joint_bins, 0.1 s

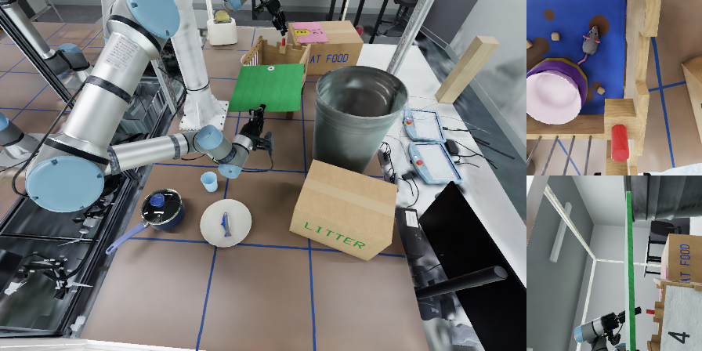R joints 42 -116 127 -141 262 -67, 372 -375 379, 30 94 15, 15 11 -98, 5. L joints -45 -104 -139 -87 -99 -228, 456 285 374, 48 -14 -86, 28 96 0, 36. Camera 413 -1126 991, -3 57 -82, 100 5 0

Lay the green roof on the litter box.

142 132 119 137 123 141 1 128 128 128 128 128 128 105
